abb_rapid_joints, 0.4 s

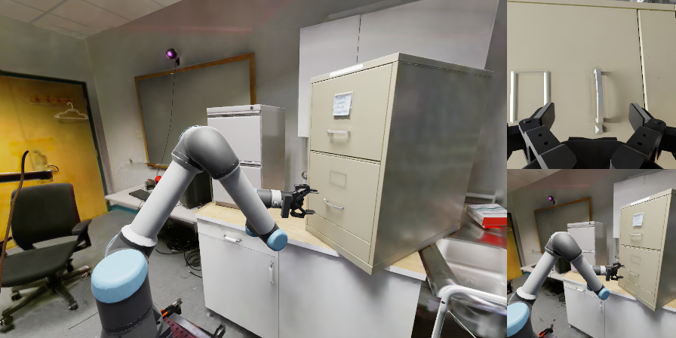R joints -209 -52 112 -231 -112 93, 633 -302 244, 62 -77 -14, -9 11 -99, 82. Camera -176 -528 583, 81 54 -23, 54 -84 -3
MoveAbsJ [-208.7,-52.4,111.6,-230.7,-112.5,93.2], vmax, fine, tool0;
g_MoveTo 82.2;

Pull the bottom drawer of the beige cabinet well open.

MoveAbsJ [-209.8,-49.2,107.8,-230.1,-111.4,93.0], vmax, fine, tool0;
g_MoveTo 51.0;
